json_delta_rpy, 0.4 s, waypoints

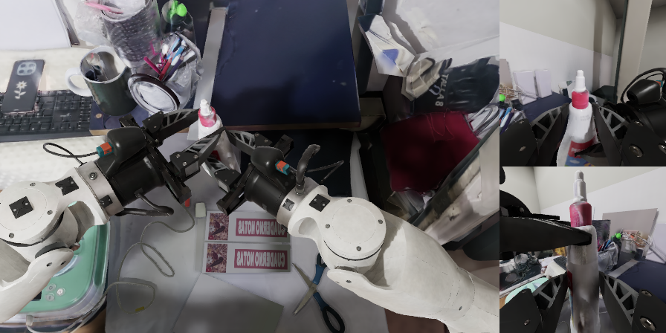R 437 57 465, 63 77 -14, 77 -63 0, 40. L 435 61 528, 63 -78 -7, -78 -63 0, 35. Camera 102 -8 1051, 46 1 -89, 3 -100 0

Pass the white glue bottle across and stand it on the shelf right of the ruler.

{"right": {"position": {"x": -0.2, "y": 0.3, "z": -1.5}, "rotation": {"roll": -0.1, "pitch": 0.2, "yaw": 0.1}, "grip": 0.00}, "left": {"position": {"x": -0.1, "y": -0.2, "z": 1.5}, "rotation": {"roll": -0.2, "pitch": -0.1, "yaw": 0.0}, "grip": 1.00}}
